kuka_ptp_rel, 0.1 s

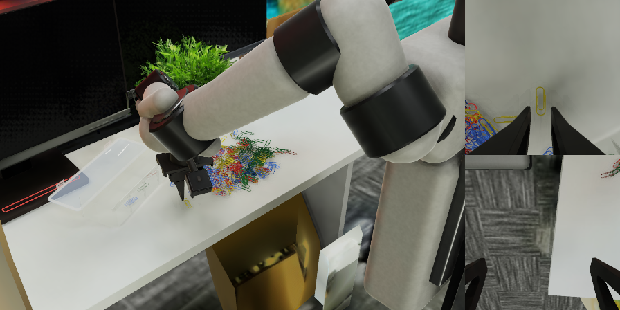R joints -86 87 -90 -128 5 29 -66, 296 -277 230, -4 1 -100, 100 0 -4, 89. L joints -47 15 -53 -63 -89 -72 -38, 458 72 27, -1 1 -100, 38 92 0, 18. Camera -270 646 773, 59 -57 -58, -70 -72 0

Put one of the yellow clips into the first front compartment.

L: PTP_REL {A1 0.24, A2 -0.22, A3 0.13, A4 0.31, A5 -0.80, A6 0.00, A7 0.60}
L: GRIP(19.2)
